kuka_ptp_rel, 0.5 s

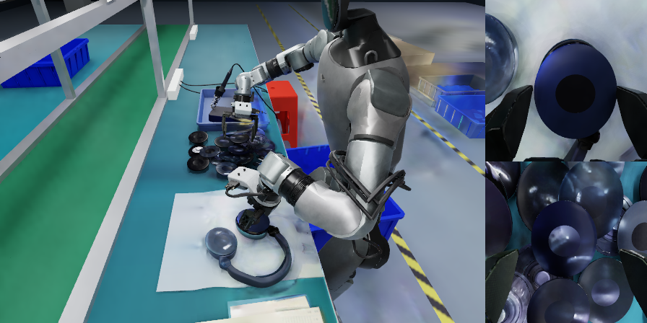R joints -26 -65 31 28 7 -25 62, 226 -247 60, 10 48 -87, 99 -1 11, 81. L joints -33 48 -38 -25 -89 70 46, 192 88 43, 25 -22 -94, -63 -78 1, 68. Camera 227 576 555, -2 -81 -58, -100 1 1

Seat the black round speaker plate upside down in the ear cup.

R: GRIP(81.8)
L: PTP_REL {A1 -0.13, A2 -0.69, A3 -0.94, A4 1.26, A5 2.73, A6 -0.67, A7 -2.06}
L: GRIP(28.2)
